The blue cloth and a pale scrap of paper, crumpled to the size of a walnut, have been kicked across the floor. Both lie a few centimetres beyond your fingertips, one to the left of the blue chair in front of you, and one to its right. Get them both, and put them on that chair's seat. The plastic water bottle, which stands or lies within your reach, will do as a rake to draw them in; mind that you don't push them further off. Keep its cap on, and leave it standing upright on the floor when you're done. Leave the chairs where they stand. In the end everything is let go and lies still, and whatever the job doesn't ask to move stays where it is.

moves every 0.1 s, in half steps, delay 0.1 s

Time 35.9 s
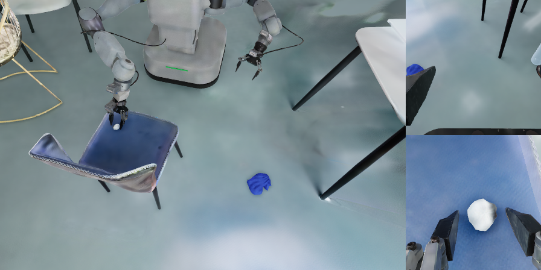C559 R403794425482587454409504542054e370724537 L567773499451556433418496557101e591743639

R500448535
R498428549498498500500e463450531
R465430565492496501500e432448563
R432444577489494504500
R409472587489494504507
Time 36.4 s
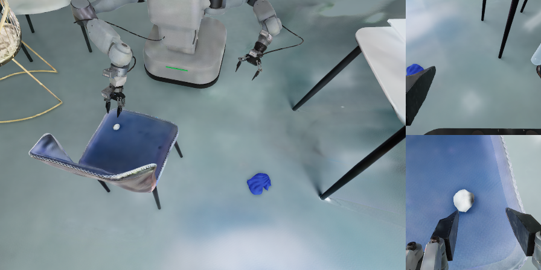C559 R397780436482585451409505541054e360717546 L567773499451556433418496557101e591743639

R413482584487492504507
R411492584487492506507
R409494587487494506500
R411498586489494506505e446504637
R409500587489494506500
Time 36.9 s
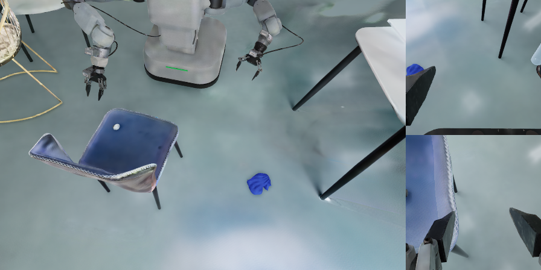C559 R372775456481577440407505536063e340717577 L567773499451556433418496557101e591743639

R407498585489496506500
R407498585489496506500
R418502577490496504500
R425504570492498503500
R448504550494500503500
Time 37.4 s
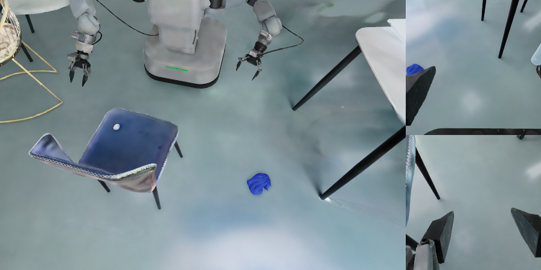C559 R348774475479569431405504532066e334719612 L567773499451556433418496557101e591743639

R467506532496500503500
R490504514
R497504507
hold
hold
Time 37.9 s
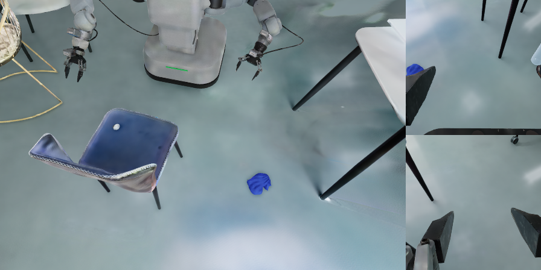C559 R342774481478567429405503532066e335720623 L567773499451556433418496557101e591743639

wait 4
L500500498e500502500
L495502495498500502500e500506498
L490506488497498507500e499514496
L485510482497496509500e499522492
L478512477496496511500e498528488
L471512473494498515500e497534484
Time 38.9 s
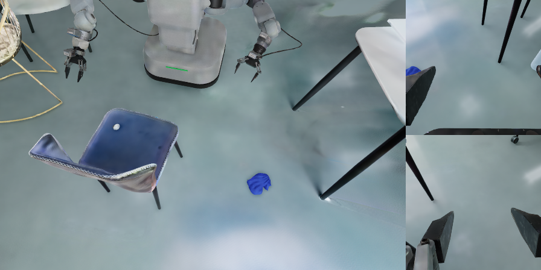C559 R342774481478567429405503532066e335720623 L565774497450552431417493555101e591746638

L464514468495496517500e499540480
L459516460495494517500e498544476
L448516456495496519500e497548472
L437516454494498523500e496552466
L431514451494498523500e494554463
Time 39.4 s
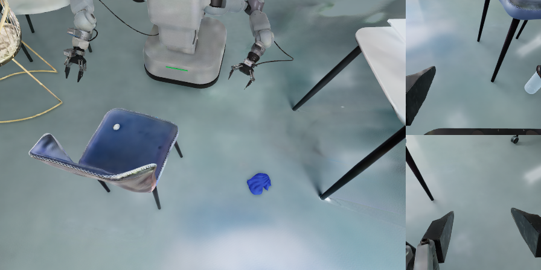C559 R342774481478567429405503532066e335720623 L555778487446541426416483552101e590756633

L424516450496496525500e493556457
L414512448498498525500e492558451
L402510448498500525500e492558443
L394506449500502524500e491556439
L382506453502504524500e490554433
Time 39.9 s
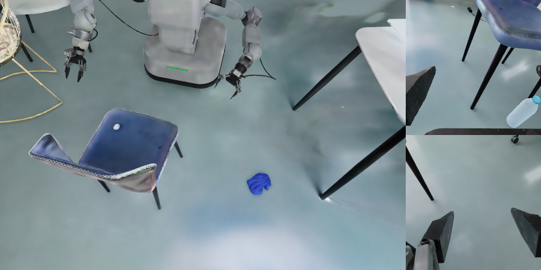C559 R342774481478567429405503532066e335720623 L535782474441527424420466550101e588770621

L377502456502504522500e487550427
L370500462504506522500e487546423
L361498469507508519500e486542417
L356498478509510515500e485536413
L352498489508512511500e485530411
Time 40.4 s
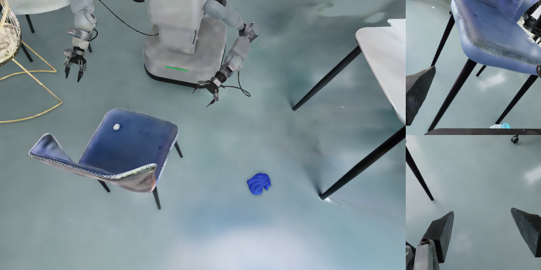C559 R342774481478567429405503532066e335720623 L504783463435519427429450550101e585782602

L354498499508512509500e484524409
L353502509509514505500e484518407
L355506521510514500500e484510405
L365510527510514496500e485504403
L373516538509516492500e486496405
